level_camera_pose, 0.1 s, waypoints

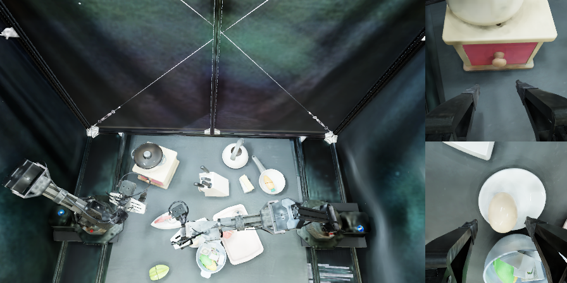R -60 1169 143, -4 100 3, 85 2 52, 57. L -282 1133 325, 27 62 74, 94 -1 -34, 45. Camera 1227, 2 90 44, 100 -2 0
R485792286496600503585502552057 L430783331527562574594499466045

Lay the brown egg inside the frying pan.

R486801285498600504586500551057 L430783331528562574594498466045
